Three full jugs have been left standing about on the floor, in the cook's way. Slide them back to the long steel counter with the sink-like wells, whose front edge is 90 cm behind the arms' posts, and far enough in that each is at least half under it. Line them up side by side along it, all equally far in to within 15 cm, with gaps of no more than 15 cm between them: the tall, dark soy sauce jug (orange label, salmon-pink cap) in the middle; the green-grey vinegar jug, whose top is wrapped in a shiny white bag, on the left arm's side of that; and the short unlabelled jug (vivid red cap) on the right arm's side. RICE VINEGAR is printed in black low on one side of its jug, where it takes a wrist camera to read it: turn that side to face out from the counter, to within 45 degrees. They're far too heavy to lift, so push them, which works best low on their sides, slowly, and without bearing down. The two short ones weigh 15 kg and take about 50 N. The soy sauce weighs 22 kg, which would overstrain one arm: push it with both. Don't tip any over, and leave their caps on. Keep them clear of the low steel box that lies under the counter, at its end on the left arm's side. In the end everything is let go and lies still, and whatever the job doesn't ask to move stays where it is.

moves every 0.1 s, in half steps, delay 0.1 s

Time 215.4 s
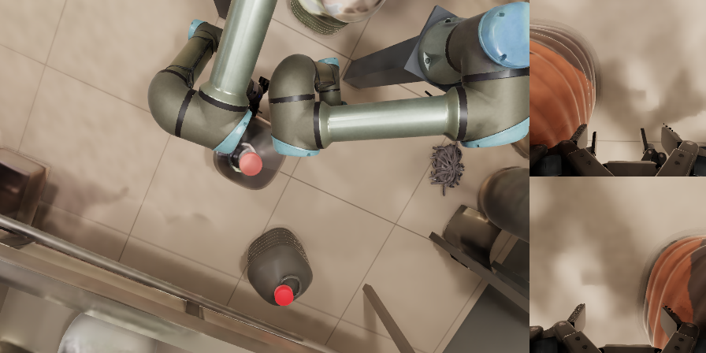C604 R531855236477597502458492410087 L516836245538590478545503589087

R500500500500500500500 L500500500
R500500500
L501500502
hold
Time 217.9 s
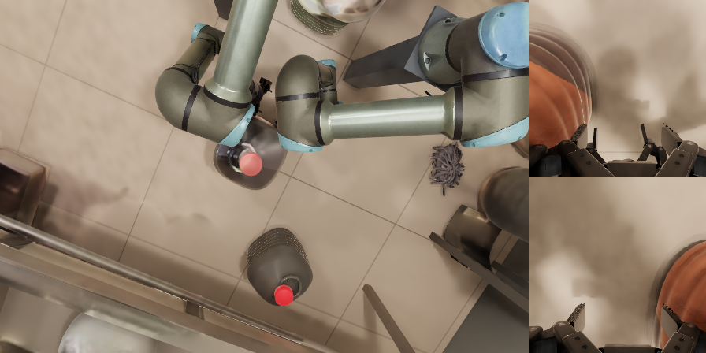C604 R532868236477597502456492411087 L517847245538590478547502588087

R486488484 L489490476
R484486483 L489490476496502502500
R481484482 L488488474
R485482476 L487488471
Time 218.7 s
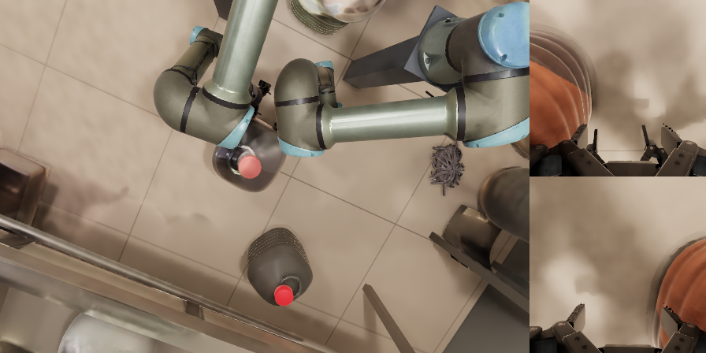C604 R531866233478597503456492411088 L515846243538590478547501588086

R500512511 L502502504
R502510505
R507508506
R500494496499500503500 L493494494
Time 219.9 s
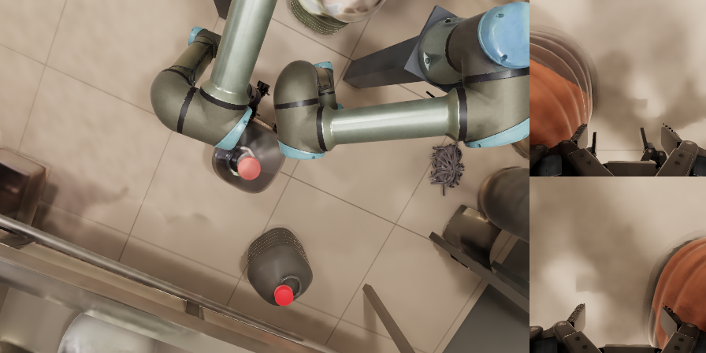C604 R530864232477597502457492410087 L514844242538590478546502589086

R484486485 L485488472
R484486485 L485488472
R484486483 L484484465
R484484483 L485484467495502502500
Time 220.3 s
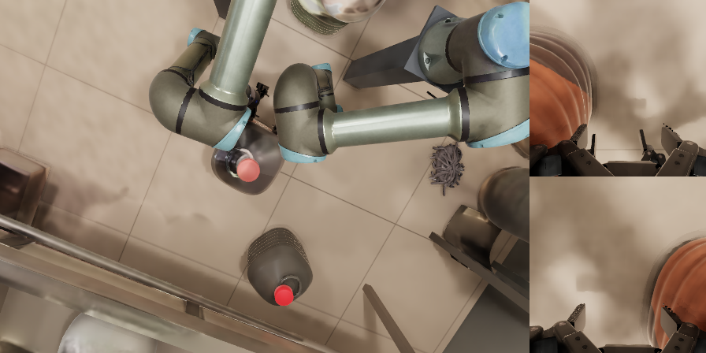C604 R530863230478597502457492410087 L514844241538590478546502589087

R478482481497500503500 L483482462
R500500500500500500500 L500500500500500500500
R500500500 L500500500
R500500496 L502498510
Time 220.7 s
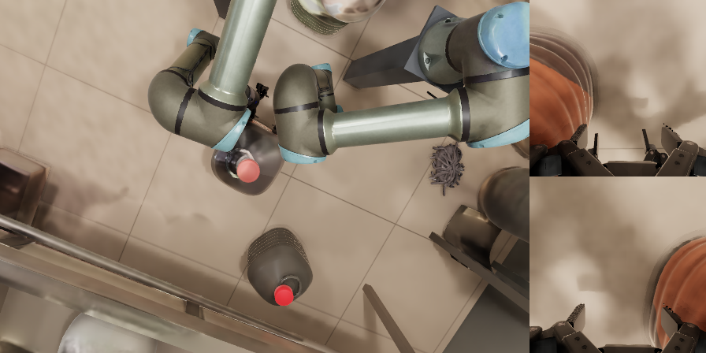C604 R529862230477597502457492410087 L513843241538590479547501588087

R506500499 L502498504
R504502500 L500496504
R504502500
R504502500
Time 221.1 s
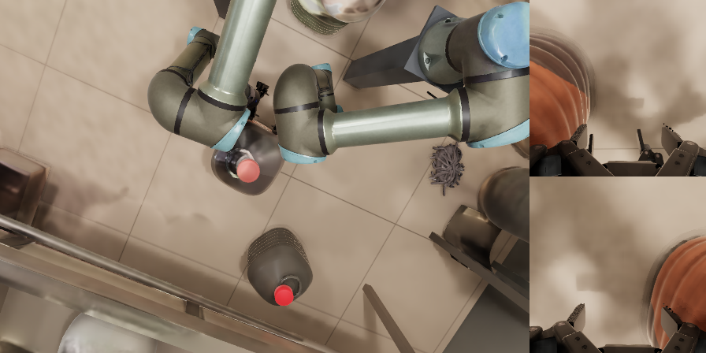C604 R529862230477597502457492410087 L513843242539590479546501589087

R500494496499502498500 L501496488496504502500
R496488491498504501500 L503494477493506503500
R492486488 L500492476493506503500
R488488488 L498496486
R484486485 L493492485
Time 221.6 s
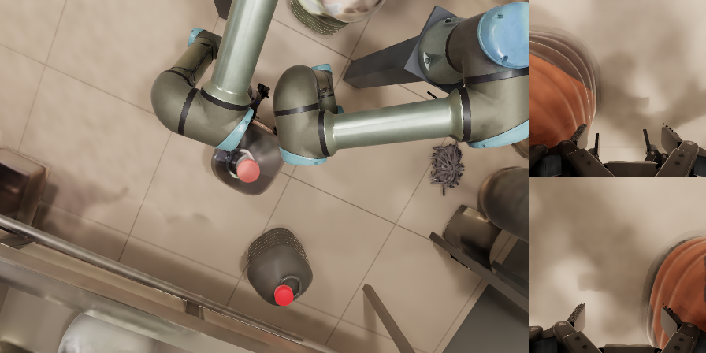C604 R530861229478597502455492411087 L514842239537590475549504587087

R483484481 L492492482
R480482480 L491490480
R479482483496500502500 L490490478
R477482482 L488490479
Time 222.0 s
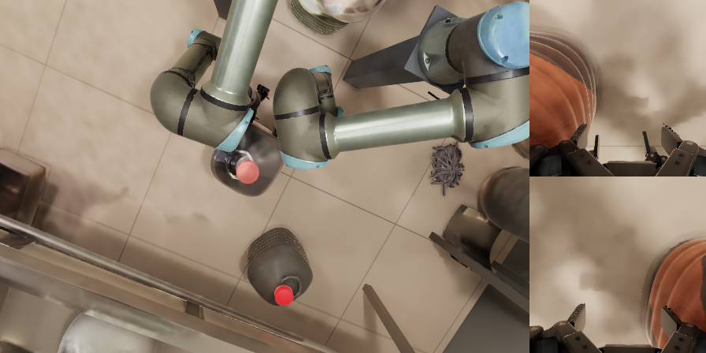C604 R530860228478598502455492411087 L513841238537590476549504587087

R474478477 L487488475
R470480478 L487488475
R472476473 L487488471
R466476474496500506500 L488488474
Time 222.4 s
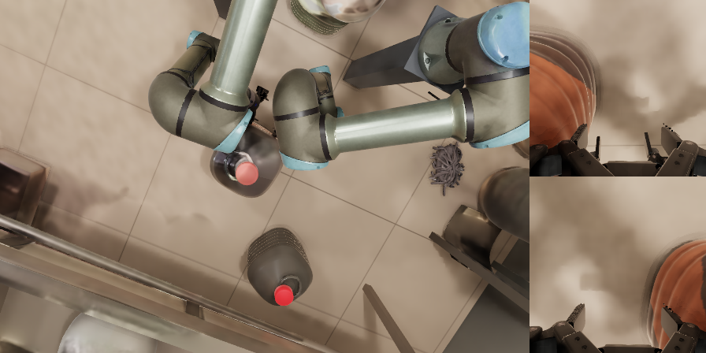C604 R530859227479598502454492411087 L513841237537590476549503587086

R472476471495500504500 L487486471
R467476471496500506500 L488486473
R469474466495498504500 L486486469
R469478475496498506500 L484484465
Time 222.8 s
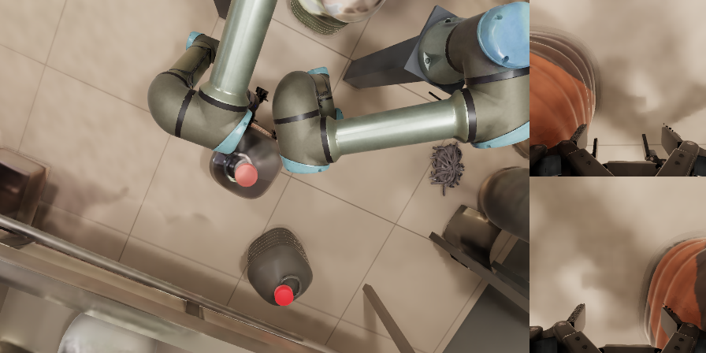C604 R529857226479598502454492411087 L512840236537590476549503587087

R471474465495500504500 L484482470495500502500
R470476472496500506500 L485482467
R500500500500500500500 L500500500500500500500
R500500500 L500500500
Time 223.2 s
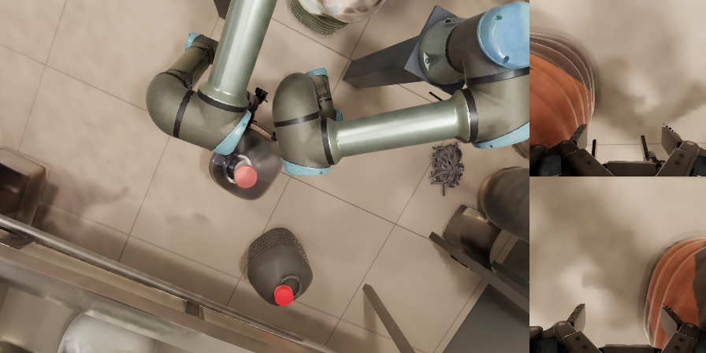C604 R529856224479598502454492412087 L511839235537590477549503587087

R499498494 L506510513
R503498497 L505508511
L504504509
R500510504498502501500 L506508504498502501500
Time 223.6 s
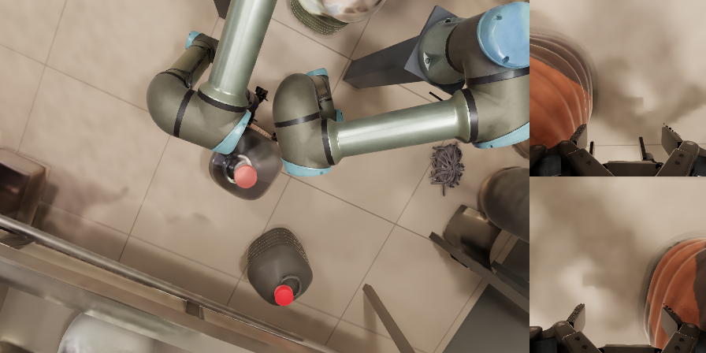C604 R529856224479598502454492411087 L512840237537590477549502587087

R501522508497502503500 L511520504
R502534510495502504500 L516528506496502502500
R504530509 L512524503
R501530508 L510524502
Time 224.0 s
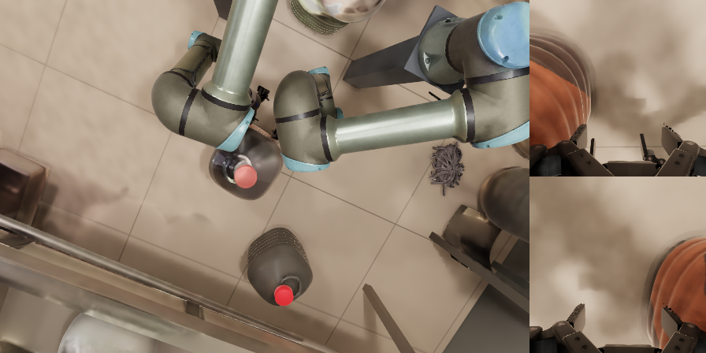C604 R529861225477597500454489412087 L514844237536590474550504586087

R502532505 L508526499
R502536504 L509530500
R498524495 L503518492
R493510485 L494508487
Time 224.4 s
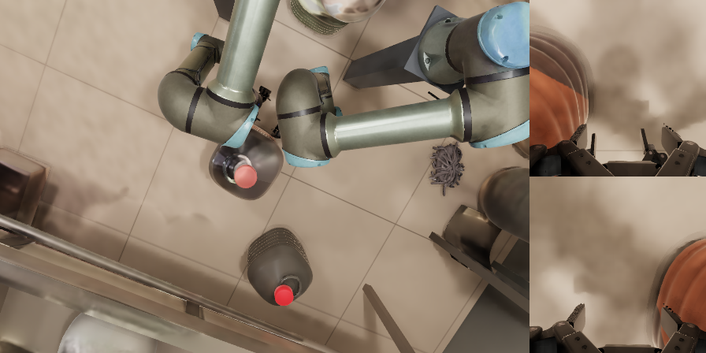C604 R529866226477597500454489412087 L515848237536590474550504586087

R490496483 L490496483
R484488485 L488492479
R484486490 L492490482
R486488489 L493492485
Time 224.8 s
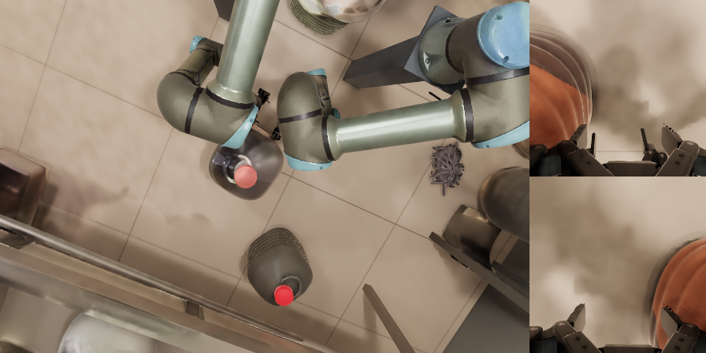C604 R529866224478598500453490412087 L514847234536590475550504586087

R483486486497500503500 L493492485
R481484482 L490492483
R478482481 L489490481
R473480479 L487488477
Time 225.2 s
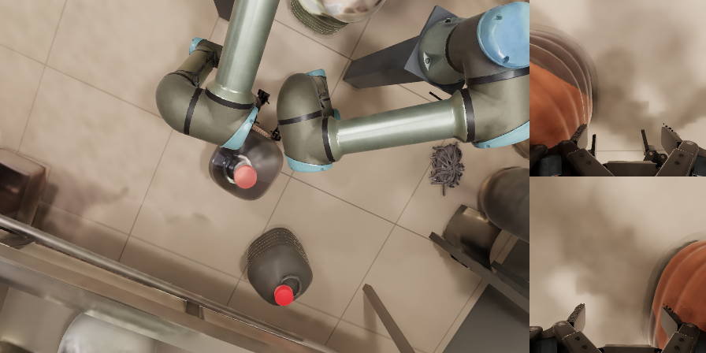C604 R529865223478598501453490412087 L514847234537590476550503587086

R475478474 L486488473
R467474471496498506500 L488488473
R469472466 L486486469
R468476473496498506500 L488486473
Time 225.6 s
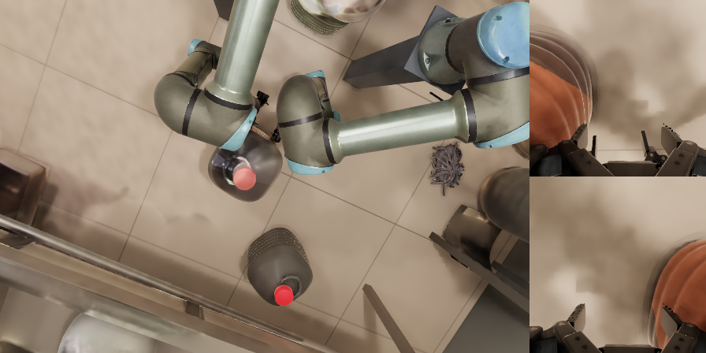C604 R528864222478598501453490412087 L513846233537590476550503587087

R471474469 L484482464495502502500
R500500500500500500500 L500500500500500500500
R500500500 L500500500
R497508508
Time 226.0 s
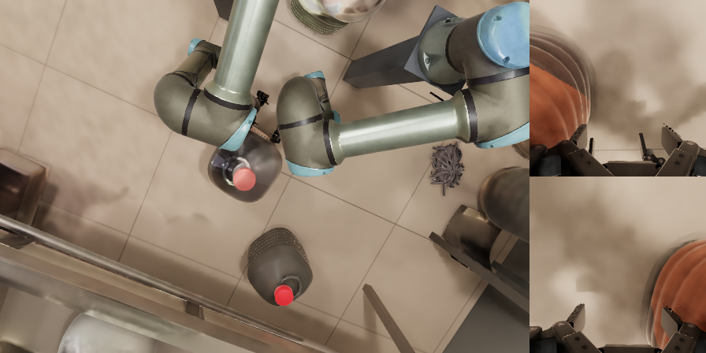C604 R528863221478598501453491412088 L513846233537590476550503587087

R497508503
R502506505
hold
R498494496500504504500 L499494487500504500500
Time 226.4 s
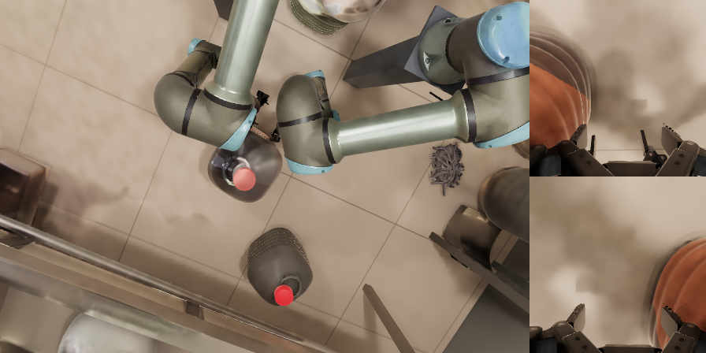C604 R528864222478598501453490412087 L513846233537590476550503587087

R495488489499508507500 L498490477499510503500
R494488487500506504500 L497490475499508503500
R495490489 L495490478
R491488489 L490490478
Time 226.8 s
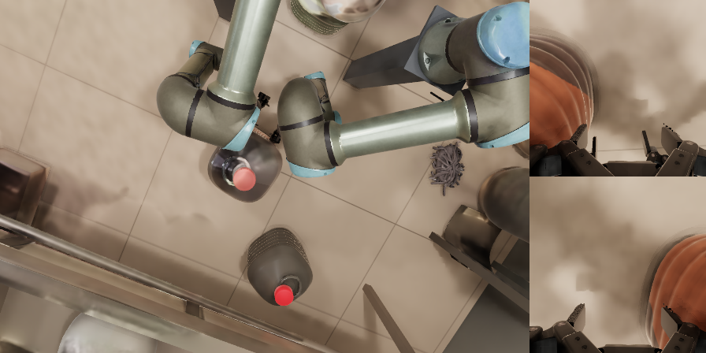C604 R528862221476597502451489414087 L513845232535590476553502585087

R487486486 L488486474
R484486485 L487486471
R482484484 L487486471
R482484484 L487486471
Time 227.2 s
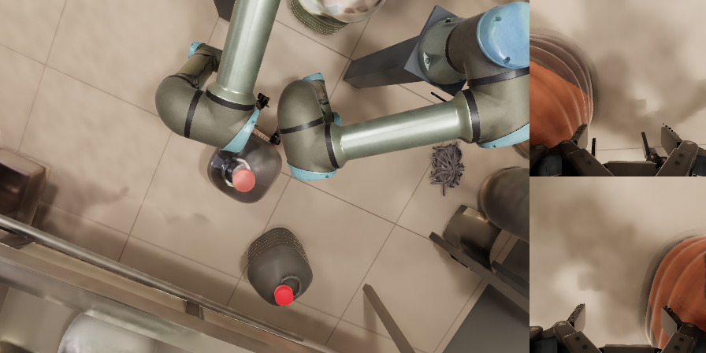C604 R528861220477597502451490414087 L513845231536590476553501585087

R479482483497500503500 L481482458495500502500
R478482479495500504500 L481482463
R478482481 L479482459495502502500
R473480479 L478482457495500502500
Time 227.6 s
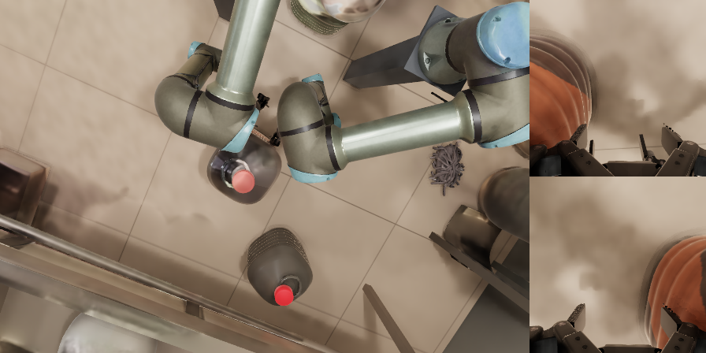C604 R528860218477597502450490414087 L512844230536590476553501585087

R500500500500500500500 L500500500500500500500
R500500500 L500500500
R499498494 L502504499
L503504501
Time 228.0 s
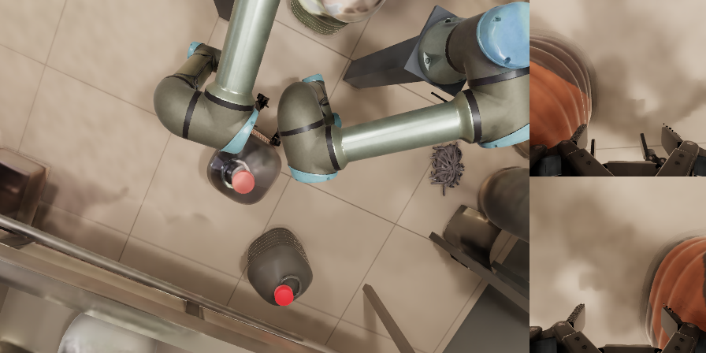C604 R528860218477597502451490414087 L512843230536590476553501585087

L504504509
R490492498498498501500 L498498496496498502500
R480488494496496502500 L494496487492496501500
R479486492 L493496485494496501500
